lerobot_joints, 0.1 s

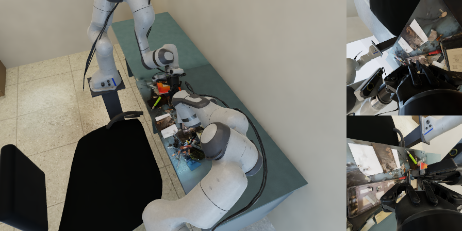R joints 14 50 52 -111 24 175 25, 316 96 109, -18 72 -67, 19 69 70, 34. L joints 6 21 -56 -138 -79 157 69, 303 113 107, -18 -70 -69, 59 49 -64, 20. Camera -52 -705 1112, 24 58 -78, 92 -38 0
{"right_j1.pos": 14.1, "right_j2.pos": 50.3, "right_j3.pos": 52.3, "right_j4.pos": -110.7, "right_j5.pos": 24.2, "right_j6.pos": 174.6, "right_j7.pos": 25.3, "right_grip.pos": 39, "left_j1.pos": 6.4, "left_j2.pos": 21.3, "left_j3.pos": -55.9, "left_j4.pos": -137.6, "left_j5.pos": -78.6, "left_j6.pos": 157.4, "left_j7.pos": 69.2, "left_grip.pos": 23}

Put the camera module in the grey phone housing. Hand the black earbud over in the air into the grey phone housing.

{"right_j1.pos": 14.8, "right_j2.pos": 50.3, "right_j3.pos": 51.8, "right_j4.pos": -110.2, "right_j5.pos": 24.2, "right_j6.pos": 174.5, "right_j7.pos": 25.7, "right_grip.pos": 35, "left_j1.pos": 6.4, "left_j2.pos": 21.3, "left_j3.pos": -55.9, "left_j4.pos": -137.6, "left_j5.pos": -78.6, "left_j6.pos": 157.4, "left_j7.pos": 69.2, "left_grip.pos": 0}
